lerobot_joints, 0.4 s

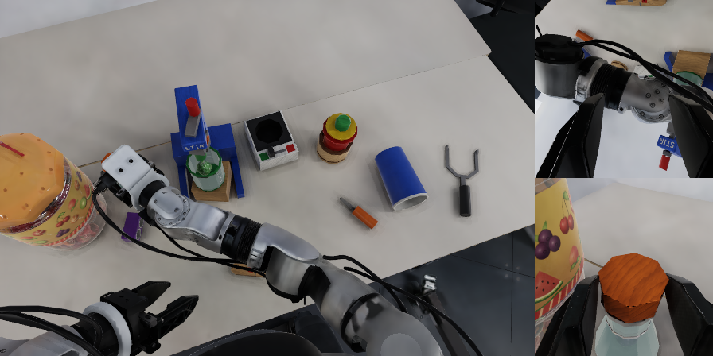R joints -75 7 40 49 42 13 -19, 433 134 114, 84 49 -25, 50 -86 -1, 42. L joints -50 84 -1 -34 4 -66 -57, 171 71 209, 26 -62 -74, 63 69 -36, 43. Camera 90 -20 680, 37 -14 -92, -35 -94 0
{"right_j1.pos": -75.3, "right_j2.pos": 7.1, "right_j3.pos": 39.8, "right_j4.pos": 49.0, "right_j5.pos": 42.1, "right_j6.pos": 13.3, "right_j7.pos": -18.8, "right_grip.pos": 52, "left_j1.pos": -50.4, "left_j2.pos": 83.9, "left_j3.pos": -0.9, "left_j4.pos": -34.2, "left_j5.pos": 3.5, "left_j6.pos": -66.2, "left_j7.pos": -57.0, "left_grip.pos": 53}

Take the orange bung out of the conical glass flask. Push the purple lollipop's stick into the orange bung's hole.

{"right_j1.pos": -75.6, "right_j2.pos": 6.9, "right_j3.pos": 39.7, "right_j4.pos": 48.8, "right_j5.pos": 42.2, "right_j6.pos": 14.5, "right_j7.pos": -18.9, "right_grip.pos": 73, "left_j1.pos": -50.4, "left_j2.pos": 83.9, "left_j3.pos": -0.9, "left_j4.pos": -34.2, "left_j5.pos": 3.5, "left_j6.pos": -66.2, "left_j7.pos": -57.0, "left_grip.pos": 53}
